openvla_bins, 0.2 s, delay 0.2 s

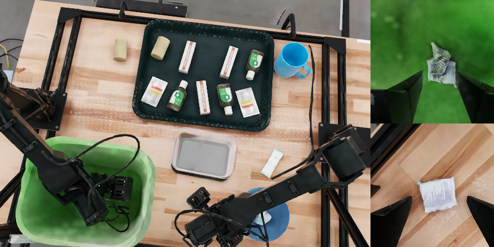R 70 288 896, -18 37 91, -63 -75 19, 73. L -204 182 865, 29 26 92, -95 -4 31, 41. Camera 953, 1 -25 -97

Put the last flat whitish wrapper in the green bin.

129 129 128 128 128 128 86 128 128 128 128 128 128 135
